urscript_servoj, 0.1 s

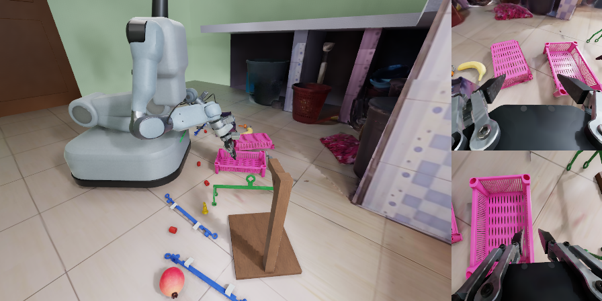R joints -66 67 -13 107 72 -33 68, 357 -103 126, 42 -4 -91, -10 -100 0, 33. L joints 116 -75 -30 -122 -10 16 1, 286 210 210, 78 -13 -61, -16 -99 1, 101. Camera 328 -1060 712, -2 87 -49, 100 3 0
servoj([-1.1442, 1.1666, -0.2262, 1.8622, 1.2503, -0.5807, 1.1855]) # right
rq_move(173) # right
servoj([2.0182, -1.3009, -0.5258, -2.1374, -0.1759, 0.2804, 0.0126]) # left
rq_move(0) # left

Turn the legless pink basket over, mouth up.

servoj([-1.1297, 1.1692, -0.2333, 1.8249, 1.2420, -0.5684, 1.1573]) # right
rq_move(175) # right
